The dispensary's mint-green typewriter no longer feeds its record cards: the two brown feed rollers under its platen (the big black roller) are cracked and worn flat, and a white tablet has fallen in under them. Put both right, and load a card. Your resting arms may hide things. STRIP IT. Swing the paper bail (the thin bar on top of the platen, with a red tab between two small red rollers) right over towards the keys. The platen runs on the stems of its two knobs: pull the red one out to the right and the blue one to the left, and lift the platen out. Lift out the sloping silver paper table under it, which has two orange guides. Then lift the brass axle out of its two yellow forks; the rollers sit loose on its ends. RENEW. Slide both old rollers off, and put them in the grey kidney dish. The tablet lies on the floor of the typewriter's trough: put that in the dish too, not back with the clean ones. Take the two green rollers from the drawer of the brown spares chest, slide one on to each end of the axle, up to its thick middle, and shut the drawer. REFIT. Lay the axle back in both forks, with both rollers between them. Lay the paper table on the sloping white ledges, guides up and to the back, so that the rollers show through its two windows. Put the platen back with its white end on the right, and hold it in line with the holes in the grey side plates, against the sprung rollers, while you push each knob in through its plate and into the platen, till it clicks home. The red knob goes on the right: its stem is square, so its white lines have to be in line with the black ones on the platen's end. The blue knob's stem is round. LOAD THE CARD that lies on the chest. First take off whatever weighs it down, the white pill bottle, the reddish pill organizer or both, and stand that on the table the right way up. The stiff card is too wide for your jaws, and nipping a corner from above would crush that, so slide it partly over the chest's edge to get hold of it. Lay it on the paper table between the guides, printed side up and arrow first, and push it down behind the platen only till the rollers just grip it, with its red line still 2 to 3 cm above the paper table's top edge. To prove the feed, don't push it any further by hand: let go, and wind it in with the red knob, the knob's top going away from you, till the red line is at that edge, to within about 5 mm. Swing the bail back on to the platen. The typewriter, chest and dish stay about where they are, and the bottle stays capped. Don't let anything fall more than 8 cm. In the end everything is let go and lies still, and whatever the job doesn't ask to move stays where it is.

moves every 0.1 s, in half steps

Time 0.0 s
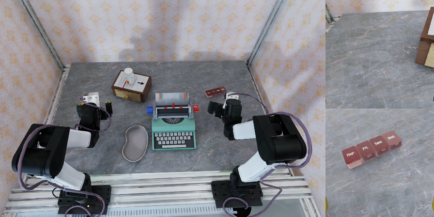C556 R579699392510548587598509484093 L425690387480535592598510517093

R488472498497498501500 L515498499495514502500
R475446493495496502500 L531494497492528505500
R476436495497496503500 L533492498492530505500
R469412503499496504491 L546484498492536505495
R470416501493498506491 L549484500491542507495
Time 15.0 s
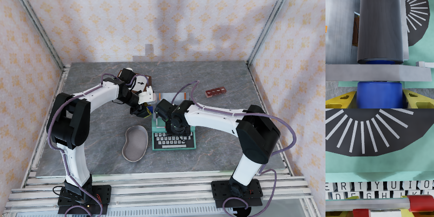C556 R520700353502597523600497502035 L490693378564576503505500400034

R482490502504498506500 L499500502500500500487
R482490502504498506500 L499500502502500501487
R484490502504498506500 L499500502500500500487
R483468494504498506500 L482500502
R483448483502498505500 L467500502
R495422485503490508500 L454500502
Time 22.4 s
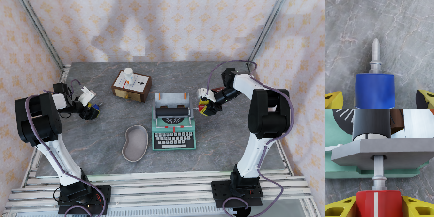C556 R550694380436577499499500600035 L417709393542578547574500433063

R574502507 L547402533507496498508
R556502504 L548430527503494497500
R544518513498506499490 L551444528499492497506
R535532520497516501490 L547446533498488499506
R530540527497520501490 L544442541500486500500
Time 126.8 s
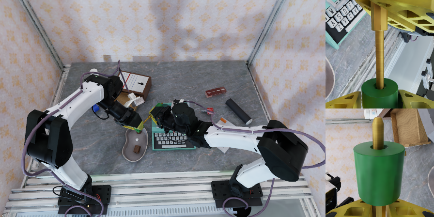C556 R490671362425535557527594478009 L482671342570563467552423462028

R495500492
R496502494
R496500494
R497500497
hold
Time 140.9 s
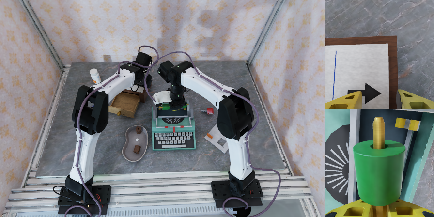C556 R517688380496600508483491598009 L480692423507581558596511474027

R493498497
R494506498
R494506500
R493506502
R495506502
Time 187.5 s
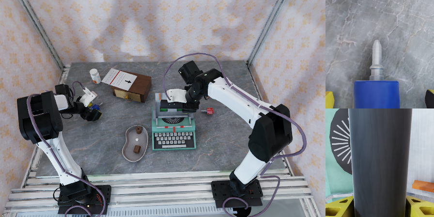C556 R527677375482594528501471596040 L417714394543577546573500432078

R466498521518490505490
R474496522515494506490
R482498523515496506490
R483502521513496505490
R483504521511496504490
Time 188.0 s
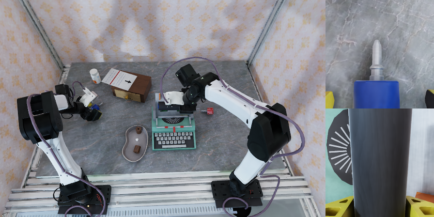C556 R525680376481594530499469595040 L417714394543577546573500432078

R483504521511496504490
R483504521513496505490
R484498520513496505490
R484490520513496505490
R484484520513496505490
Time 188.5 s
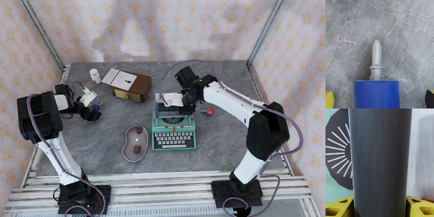C556 R525683376481594530498469595040 L417714394543577546573500432078

R485484518510496506490
R485484516510496506490
R485484516511496504490
R488486515509496504490
R489488511507498503490
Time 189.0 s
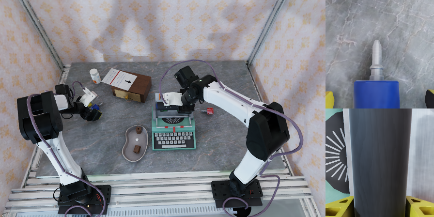C556 R524683378480592533497466594040 L417714394543577546573500432078

R493490506
R496492505
R499494504
R499494502
R499494502
R500494500
R500494500
R500494500
R500494500
R500494500
R500496500
R500496500
R500496500
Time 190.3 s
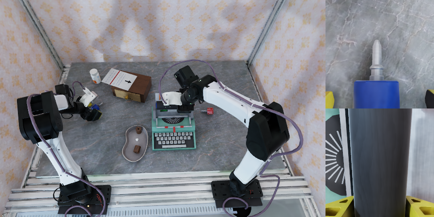C556 R523682378479592534497465594040 L417714394543577546573500432078

R500496500 L500498500502500501460
R500496500 L500500500502500501460
R500496500 L500498500500500500461
R500496500 L500500500500500500481
R500496500 L500500500500500500487
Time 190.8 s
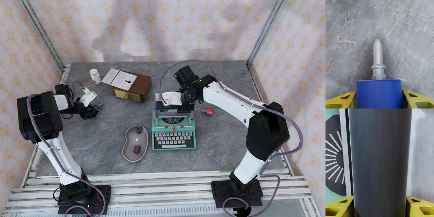C556 R523682378479592534497465594040 L417714394543577546573500432034

R500496500 L500500500500500500487
R500496500 L500498500500500500487
R500496500 L500476500
R500496500 L500454500
R500496500 L524436494506510502490
R500496500 L546420492513518505490
L544428498515518506490
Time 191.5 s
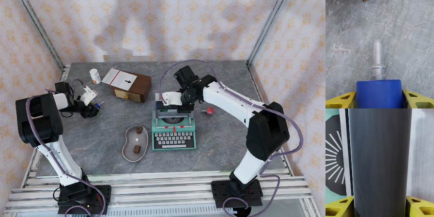C556 R523682378479592534497465594040 L421707393544577546570502429034

R500502500 L560448489515524506490
R499510502 L569474475511528504490
R497512501 L572486470509530504490
R497518501 L578476474515532506490
R497526501 L578464481519534505490
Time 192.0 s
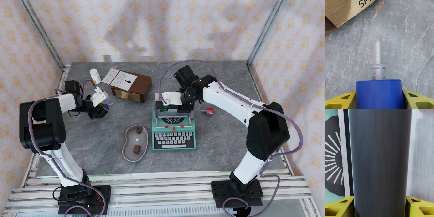C556 R523682379479591535497464593040 L434704388550576542557507418034

R498530499 L570462486521530506490
R501536496 L573462489523532507490
R503542493 L575466488524534505490
R505544493 L568468490524530505490
R506544496 L571468489524532505490
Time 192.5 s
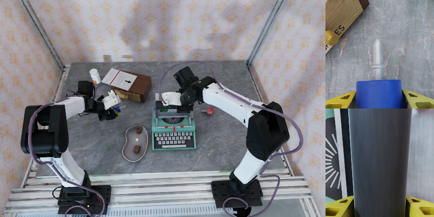C556 R522683379478591536497463593040 L449701383555575537538516409034

R507546498 L575464490526532506490
R509546499 L567466492524530505490
R510548497495500496490 L572466491526530506490
R509550499495502496490 L570466490525530507490
R510550497493502495490 L566468491525528507490
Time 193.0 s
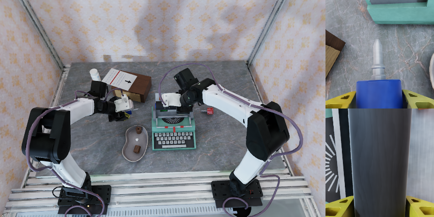C556 R522685380477590537497462592040 L465698378561573531518525405034

R509550499493502495490 L558470494523524507490
R509550499493502495490 L546472503521516506490
R511552498493502495490 L538474508519512505490
R512554496491502495490 L534474511519510505490
R512554496491502495490 L527472514518508503490
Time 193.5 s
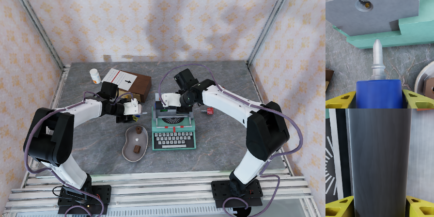C556 R522685380476590538498461592040 L474697375563573526505530405034

R510552495491500495490 L516472519518504503490
R510554495491500495490 L515470523517502500490
R510556497491500495490 L516470525517500500490
R511558498491502495490 L520470525515500499490
R511560498490502494490 L522472526515500499490
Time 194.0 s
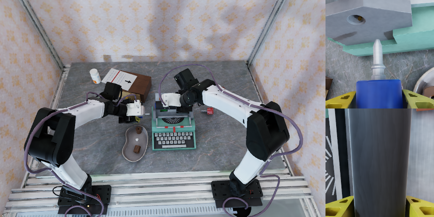C556 R522685381476589538497460592040 L477697374563573526502532405034

R511560498490502494490 L522472528515498499490
R510560497490502494490 L516472530513496499490
R510560497490502494490 L512472530513494499490
R510560497490502494490 L507472531511494498490
R510560497490502494490 L507472531511494498490
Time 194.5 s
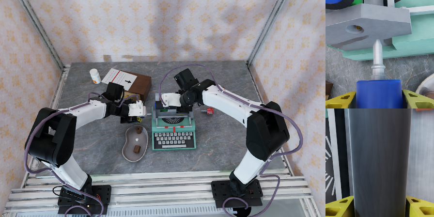C556 R522685381476589538497460592040 L479697374563573526502533405034

R510560497490502494490 L506472528511496498490
R508558495490502494490 L506472528511496498490
R508538490491500495490 L507474526511496498490
R504518489495498496490 L505480519509498499490
R505504493 L503488510
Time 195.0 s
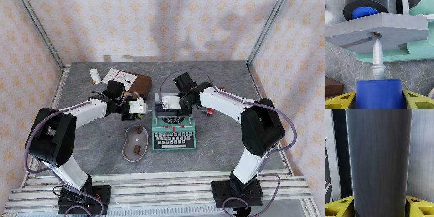C556 R523693381478591536498463593040 L480694377563572531503537407034

R507502494 L500494504
R507502494
R505502493
R505502493
R504502495
R505502493
R504502495
R505502493
R505502493
R502504488 L497496501
R501506481 L494494504500504500490
R500504483 L494496504
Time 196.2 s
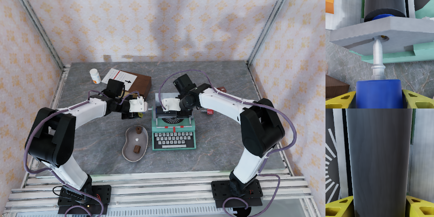C556 R523694380479592534496464593040 L480692379563571532504539408034

R498494493 L494502498
R500494494 L504510489493504502490
R500494494 L515512484493504502490
R500494494 L525512486493504502490
R500494494 L532514489493504502490
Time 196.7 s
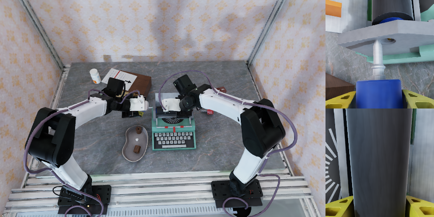C556 R523694379479591535496464593040 L480691380561571534503540408034

R500494494 L543512489492504499490
R500494496 L549510489493506495490
R500494496 L554510487494508493490
R501494496 L554508487495512492490
R501494496 L561506487494514489490
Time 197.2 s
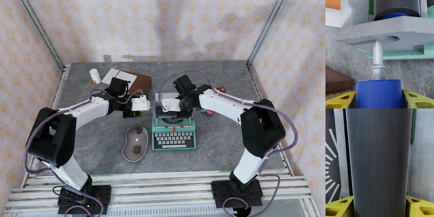C556 R523694379479591535497463593040 L480692380556575536506539408034

R501496496 L568504485495516485490
R501496498 L574506486495516485490
L579504485496518483490
L579502485496520481490
L577498483497524480490
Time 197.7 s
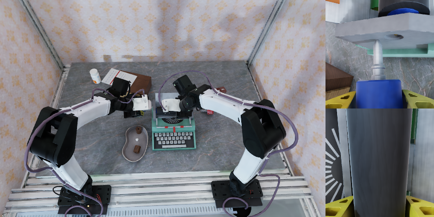C556 R523694379480591535497464593040 L480693381552577537509538408034

L577496483498524478490
L578496481498526478490
L578496481498526478490
L577496483500526478490
L578496481498526478490
L578496481498526478490
L578496481500526478490
L578496481500526478490
L578496481498526478490
L578496481498526478490
L578496481498526478490
L578496481498526478490
L578496481498526478490
R500500500 L500500500500500500490
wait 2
L505500498
L505500498
L505500498
L505500498
L505500498
L505500498
R503500503 L492500499
R504498506 L481500499
R504498506500502500490 L478500500
R503498508 L479500492499508491490
R503496510 L482500487499514487490
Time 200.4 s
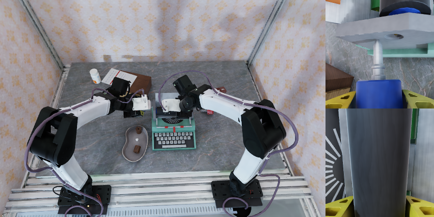C556 R523694379480592535497464593040 L480693381554576537508539408034

R503496510 L482502480498518484490
R503496510 L487508473498522482490
R503496510 L496514473496518488490
R503496510 L502516473497514492490
R503496510 L504514478498510495490
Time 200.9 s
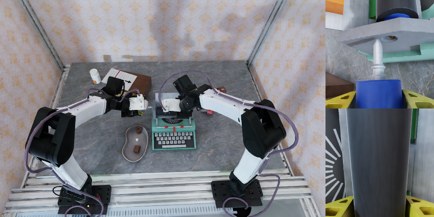C556 R523694379479592534497464593040 L480691380562571532503539408034

R503496510 L499516480497506497490
R503496510 L494520483496504499490
R501498509 L492522482494504500490
R501500509 L493522480494504500490
R500502506 L493522480494504500490
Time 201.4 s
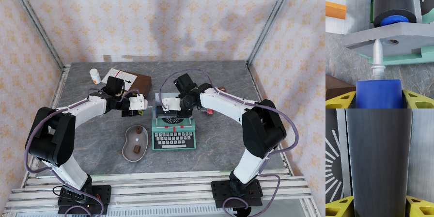C556 R523693379478592534497465594040 L480691380563570532503539408034

R500504504 L490522481494502500490
R500506504 L491520484
R500506504 L493512491
R500504504 L497502497
R500504504
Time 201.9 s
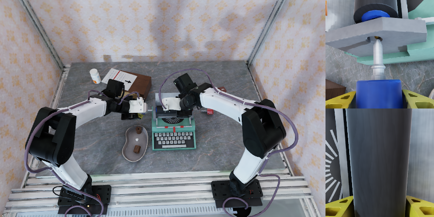C556 R523693379479592534497465593040 L480693377564571529501537407034

R501504503
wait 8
R501504503 L496502505
R500504504 L495502509
R500506504 L502502507
R500506504 L511502504500502500490
R500504504 L514502503
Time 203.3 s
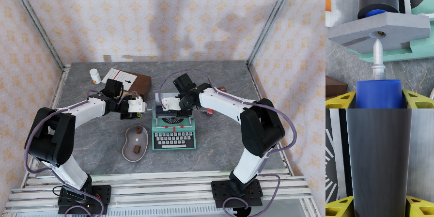C556 R523694380479592534498464593040 L479693378564571530502537407034

L516502504500504500490
L517502506
L521502506500506500490
L523502507500506500490
L521502508
L518502509
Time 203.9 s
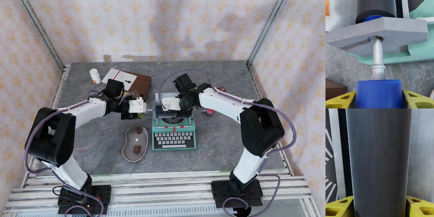C556 R523694380479592534498464593040 L480693377564571530501538407034

L517502511
L517502511
L514502509
L507504505
L501502503
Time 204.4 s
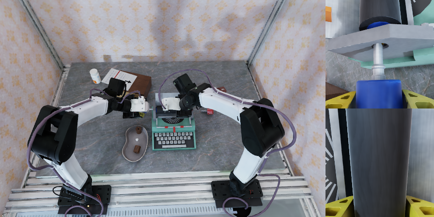C556 R523694380479592534497464593040 L482693379565571529500538407034

hold
hold
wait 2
L503502497499498504490
L508504495500496506490
L506504496500496506490
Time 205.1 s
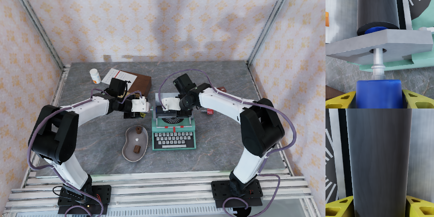C556 R523694380479592534497464593040 L483693378565571528499538407034

L500504500500494506490
L506502502499494504490
L514502503499494504490
L514502503499494502490
L515504501499494502490
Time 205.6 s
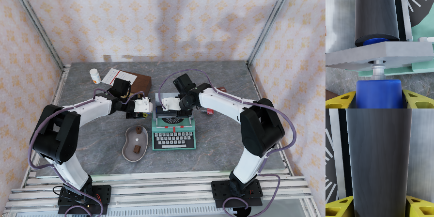C556 R523694380479592534497464593040 L486693378564572528498538408034

L514504503499494502490
L518502503
L518502503
L521502502
L527502502
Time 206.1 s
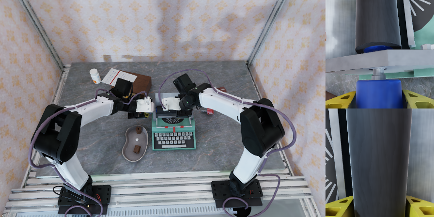C556 R523694380479592534498464593040 L488693378563572529499538408034

L527502502
L515502499
L511502500
L510502502
L511502500
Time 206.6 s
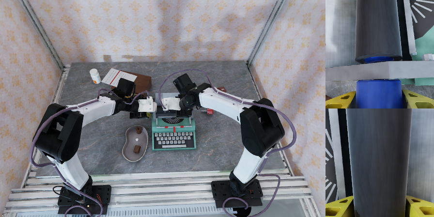C556 R523694380479592534498464593040 L489693378563572529500538407034

L511502500
L510502502
L510502502
L510502502
L510502502
L510502502
L510502502
L510502502
L510502502
L510502502
L510502502
R500500500500498500514 L510502502502500501537
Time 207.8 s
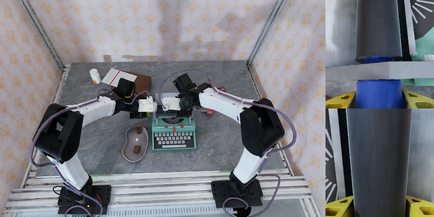C556 R523694380479592534497464593041 L489693378563572529500537407039

R500500500500498500513 L510502502502500501537
R498500499500500500510 L506502502502498501525
R497500497 L498500506
R497500497 L496498505
R497500497 L496500505
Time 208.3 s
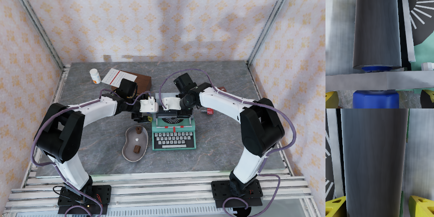C556 R523694381479592534497464593050 L491694378563572529500537407069

R499478487 L497500503
R502458477500500500500
R511434470
R520410465497502501500 L496502499
R536392467495504502506 L483490494
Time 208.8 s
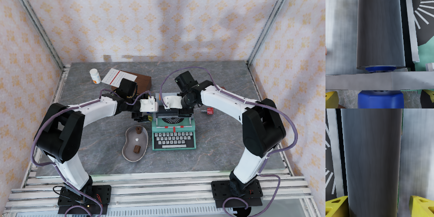C556 R525690381481592534497464593052 L491693379562572530501538408069

R546384469490504503506 L470476489
R548400465487504501500 L463470486
R557430462478504502510 L466456476496500505500
R566456457469502503510 L472450468494500510500
R568466457466502506506 L478452462491500514500
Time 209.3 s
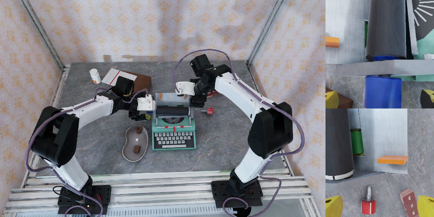C556 R540675386484593535506466594066 L488689378561572531501539408069

R563488460464502510510 L498456471489496524493
R552514460461500513510 L516466476488494532493
R544534459458500514505 L528478477486492537495
R538544461461500517500 L524496477482486542494
R531542465467500519500 L512520479475482548494
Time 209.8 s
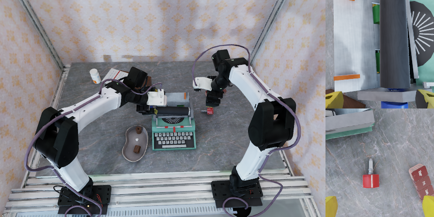C556 R558679389484596523515479597075 L498678377552579532496539408059

R523540468471500521500 L504526478474480550500
R517554468472500522500 L502518479476480551500
R510566468472500523500 L500512477476478551500
R505570465474500524500 L500510477479480550500
R501576470478500524500 L492522477479480548500
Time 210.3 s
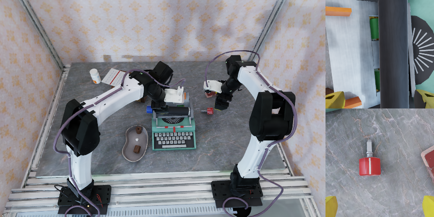C556 R570691391479597515522490597075 L509677377533590529495532406058

R497576473481500523500 L483536478478482545500
R492572476482500523500 L476540480479484543500
R480548475486498520500 L467534481482488536500
R468524471487496518500 L461536485487490529500
R458502469489494517500 L455536489490490522500
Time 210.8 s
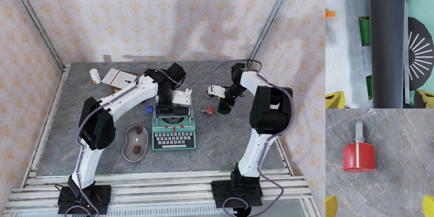C556 R575702393476596513524493597075 L512681377519595525496526404058

R455498466487496517500 L462542494491492518500
R457498462486496514500 L465552495491494518500
R459498463486496514500 L469558497492496516500
R465498463487498512500 L473558498492496516500
R470498467488498510500 L475554499492496514500
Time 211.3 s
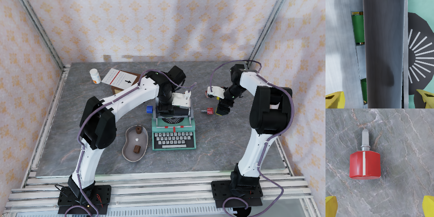C556 R572703391471595511523496597075 L512686377518595524497525403058

R478496474489498506500 L475542499493496512500
R489492483495500502500 L473542498495496513500
R497492492 L474542496495496513500
R501492498 L471544497492496514500
R502492501 L471546497492496514500
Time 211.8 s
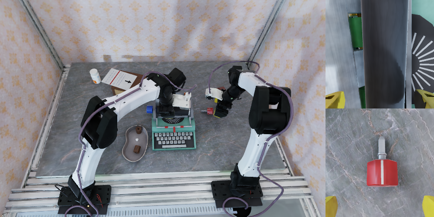C556 R570703388469595506523501597075 L512689378518595525497525403058

R503492503 L472540496492496514500
R503492503 L470536495492496514500
R503492503 L470532495492496514500
R503494503 L469530492492496514500
R504498501 L469530492492496514500
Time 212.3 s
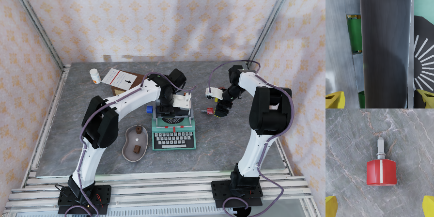C556 R570702388469595507523500597075 L513690378518595525497526403058

L469530492492496514500
L471526493493496512500
L474520494494496510500
L479510494495498509500
L488502493496500505500
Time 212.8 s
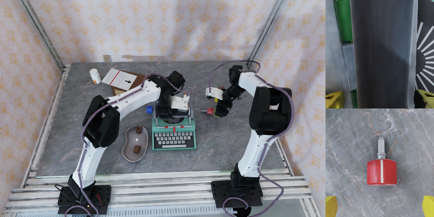C556 R570702388469595507523500597075 L509693378513596523497524403058

L494500493
L498498495
hold
hold
L502496501
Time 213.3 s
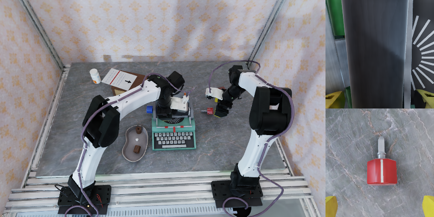C556 R570702388469595507523500597075 L509694377511597522497522403058

L502496501
L504496501
L504496501
L502496501
L504496501
L501496503
L501496503503500499469
L501496503503500499469
L502496501501500498483
L503498497500500500487
